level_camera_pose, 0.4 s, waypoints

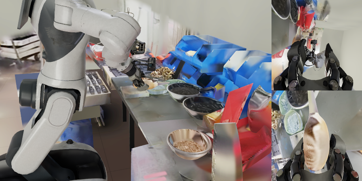R 49 436 1180, 60 71 37, -6 50 -86, 58. L 36 307 1443, 70 2 -72, 11 -99 7, 44. Camera 566, 0 37 93, 100 0 0
R512609545560571537494550414058 L509577611570502428511401507044

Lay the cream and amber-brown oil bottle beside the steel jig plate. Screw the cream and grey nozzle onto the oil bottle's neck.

R512620547555583510505508400018 L509577611570503428511401507045
